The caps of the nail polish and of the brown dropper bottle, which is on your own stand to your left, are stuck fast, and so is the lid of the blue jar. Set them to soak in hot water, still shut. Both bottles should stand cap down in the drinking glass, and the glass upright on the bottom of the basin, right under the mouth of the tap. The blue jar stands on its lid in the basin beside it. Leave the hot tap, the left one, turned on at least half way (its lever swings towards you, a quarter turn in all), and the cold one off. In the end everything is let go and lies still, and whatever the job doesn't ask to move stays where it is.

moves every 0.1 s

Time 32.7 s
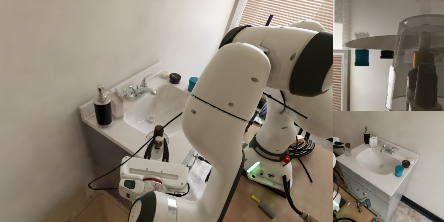C541 R507623351509500600400500509029e552530332

R497500499
R498498500
R499498500
R500498501
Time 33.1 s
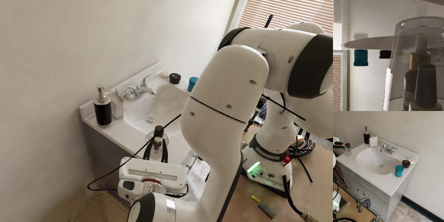C541 R506624351509499600400500509029e552531331

R500498501
R501498501
R501498501
R501498501
R501498501
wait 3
R501499500500500499514
R501499500500500499511
R501500500500500499509
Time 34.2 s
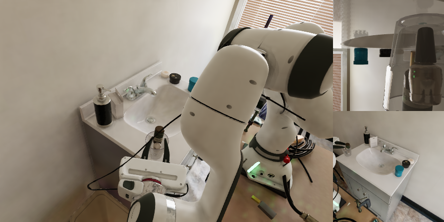C541 R506623351509498600400500509040e552531331

hold
hold
hold
R500495497496500500500
R500490495493500500500
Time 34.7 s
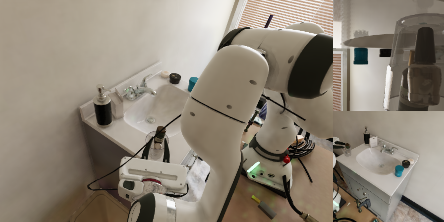C541 R506623351509498600400500509040e552531331

R497484491483497499500
R496479489473495499500
R493483491461490495490
R493487495454486492490
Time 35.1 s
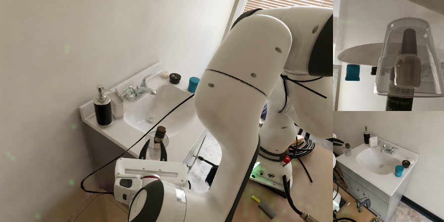C541 R503621346503517599400503503035e557523335

R494492499451482489488
R496494502450479488492
R499496503456479488491
R502496503461480489495
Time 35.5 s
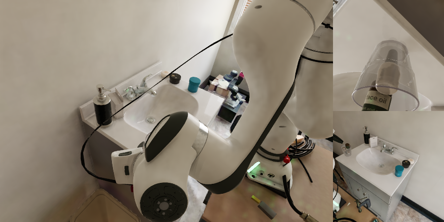C541 R497620344490565575403512477020e577503350

R505496501471485492500
R506497499479489494500
R506498497487494497500
R505499496492497499500
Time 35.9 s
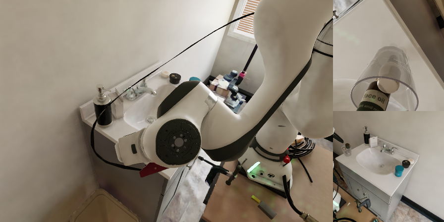C541 R497620345487579560408513464019e589497354

R504500496494499500500
R503500497495500500500
R502499497495501500500
R501498498496501500500
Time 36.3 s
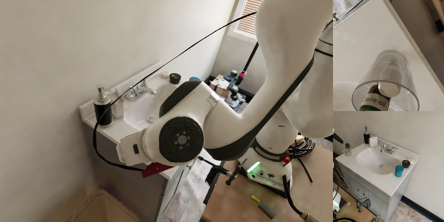C541 R498620344487580559408513462019e590497354

R501497499497501500500
R501498500
hold
hold
